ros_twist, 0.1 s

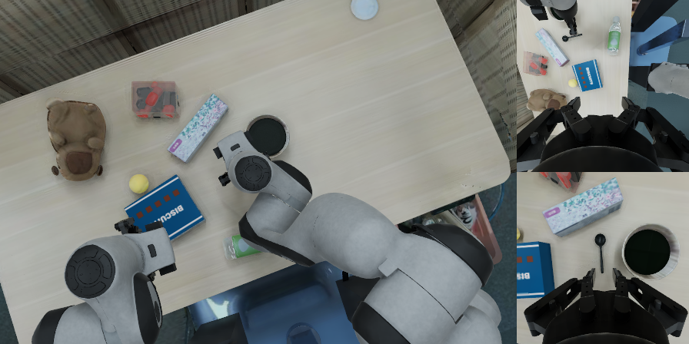R 481 14 78, 19 5 -98, 20 -98 -1, 36. L 339 258 329, 5 1 -100, -100 -2 -5, 85. Camera 298 20 1326, 13 -3 -99, -30 -95 -1

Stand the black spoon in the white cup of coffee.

right_twist: {linear: {x: 0.015, y: 0.000, z: -0.082}, angular: {x: 0.10, y: -0.42, z: 0.11}}
right_gripper: {position: 0.036}
left_twist: {linear: {x: 0.000, y: 0.000, z: 0.000}, angular: {x: 0.00, y: 0.00, z: 0.00}}
left_gripper: {position: 0.085}
